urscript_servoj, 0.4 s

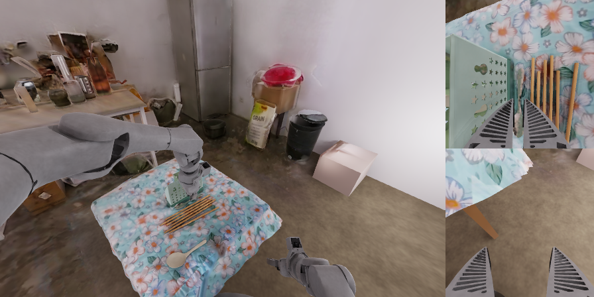R joints -67 0 1 -101 1 -54 -1, 438 -235 -124, 51 -1 -86, -2 -100 0, 119. L joints -33 20 113 -61 -78 59 0, 640 184 61, 28 12 -95, -72 -62 -29, 18. Base. Camera 40 27 721, 84 0 -54, 0 -100 0
servoj([-1.1620, 0.0060, 0.0119, -1.7642, 0.0122, -0.9392, -0.0144]) # right
rq_move(2) # right
servoj([-0.5847, 0.3425, 1.9652, -1.0667, -1.3642, 1.0270, 0.0047]) # left
rq_move(216) # left
set_base([0.000, 0.000, 0.0000])

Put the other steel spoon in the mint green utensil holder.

servoj([-0.5815, 0.3342, 1.9697, -1.0493, -1.3552, 1.0294, -0.0059]) # left
rq_move(215) # left
